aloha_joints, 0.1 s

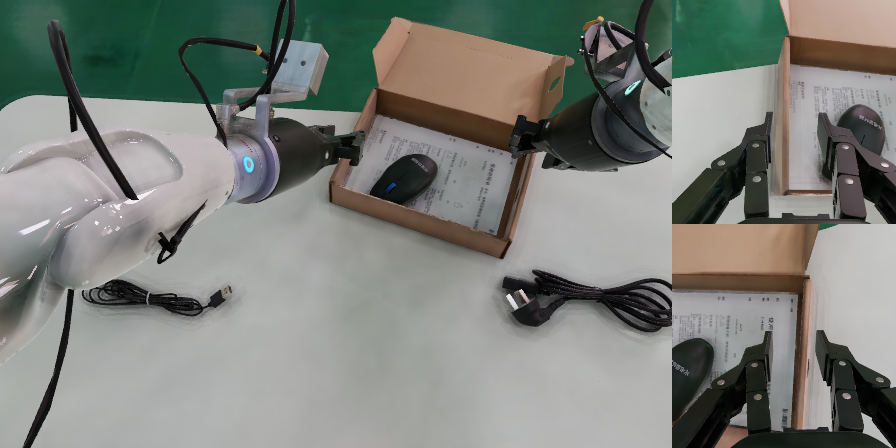R joints 104 -72 -64 40 -126 -59 129, 664 -230 84, 49 2 -87, -26 -95 -18, 35. L joints -93 76 72 -52 132 30 -120, 682 10 93, 66 -36 -66, -34 -93 17, 35. Camera 245 -3 647, 49 3 -87, 3 -100 -2
[-1.615, 1.326, 1.265, -0.912, 2.312, 0.515, -2.086, 0.37, 1.820, -1.254, -1.111, 0.700, -2.204, -1.027, 2.245, 0.37]

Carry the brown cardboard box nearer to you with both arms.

[-1.610, 1.331, 1.268, -0.892, 2.305, 0.499, -2.073, 0.36, 1.811, -1.256, -1.111, 0.695, -2.208, -1.013, 2.245, 0.36]
